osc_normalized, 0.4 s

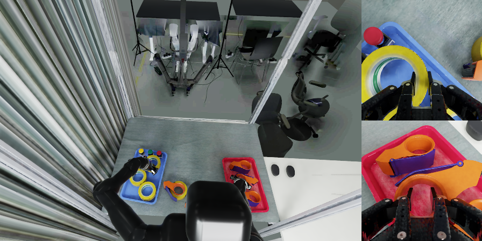R 405 -327 95, 54 -31 -79, -50 -87 0, 32. L 448 256 87, 26 -34 -91, -78 -62 1, 23. Camera -67 69 1284, 62 3 -78, 6 -100 2

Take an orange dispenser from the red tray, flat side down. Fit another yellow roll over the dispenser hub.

[-0.001, 0.114, 0.288, 0.187, 0.065, 0.157, -0.64, -0.070, -0.090, 0.219, -0.028, 0.004, -0.019, 1.00]
